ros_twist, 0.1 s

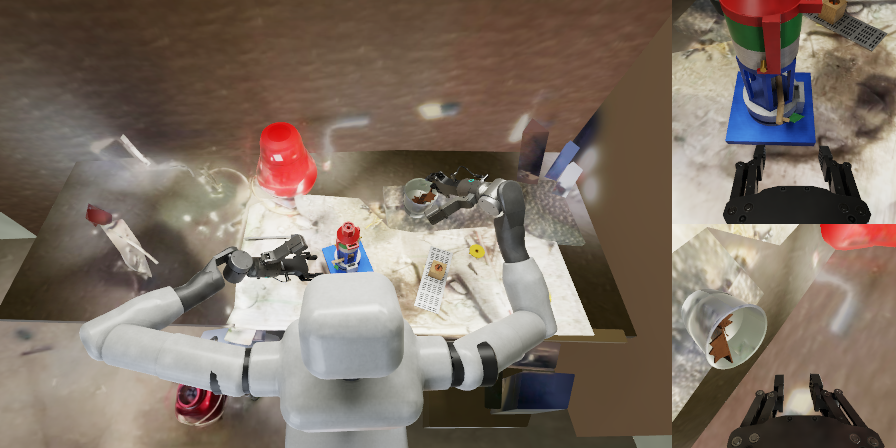R 562 -285 241, 68 40 -62, 33 59 74, 26. L 345 82 110, 25 -78 -57, -95 -30 0, 55. Camera -124 25 1135, 52 -1 -86, -3 -100 -1

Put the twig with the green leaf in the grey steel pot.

right_twist: {linear: {x: -0.008, y: 0.021, z: -0.007}, angular: {x: 0.07, y: 0.01, z: -0.01}}
right_gripper: {position: 0.026}
left_twist: {linear: {x: 0.000, y: 0.000, z: 0.000}, angular: {x: 0.00, y: 0.00, z: 0.00}}
left_gripper: {position: 0.055}
